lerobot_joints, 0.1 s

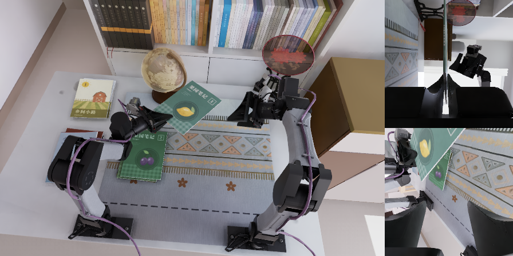R joints -5 100 91 -57 -53 4, 367 -175 241, 32 77 -55, 21 -62 -76, 70. L joints -10 103 38 64 39 -91, 394 76 189, 66 -75 -1, 3 2 100, 4. Camera -100 -35 966, 50 2 -87, 7 -100 2
{"right_j1.pos": -5.2, "right_j2.pos": 99.9, "right_j3.pos": 91.3, "right_j4.pos": -57.1, "right_j5.pos": -52.8, "right_j6.pos": 4.1, "right_grip.pos": 80, "left_j1.pos": -9.9, "left_j2.pos": 102.9, "left_j3.pos": 38.4, "left_j4.pos": 63.9, "left_j5.pos": 38.5, "left_j6.pos": -91.4, "left_grip.pos": 4}

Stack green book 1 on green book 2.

{"right_j1.pos": -3.3, "right_j2.pos": 97.4, "right_j3.pos": 84.7, "right_j4.pos": -46.0, "right_j5.pos": -54.8, "right_j6.pos": 26.1, "right_grip.pos": 74, "left_j1.pos": -9.4, "left_j2.pos": 103.8, "left_j3.pos": 38.9, "left_j4.pos": 64.0, "left_j5.pos": 39.5, "left_j6.pos": -91.0, "left_grip.pos": 0}
